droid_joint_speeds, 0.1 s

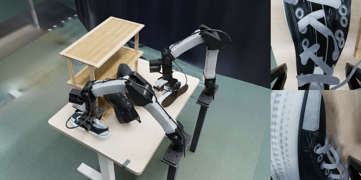R joints 29 96 59 -59 -12 -47, 202 -75 54, -20 12 -97, 95 -23 -22, 97. L joints 16 129 106 -64 1 17, 431 352 55, 6 0 -100, -2 -100 -1, 92. Camera -190 950 1048, 38 -63 -67, -85 -52 0

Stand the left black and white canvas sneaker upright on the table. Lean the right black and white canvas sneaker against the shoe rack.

[0.03, 0.07, -0.06, 0.12, 0.00, 0.03, 0.01, 0.00, 0.03, -0.08, 0.10, 0.00, 0.00, 0.08]
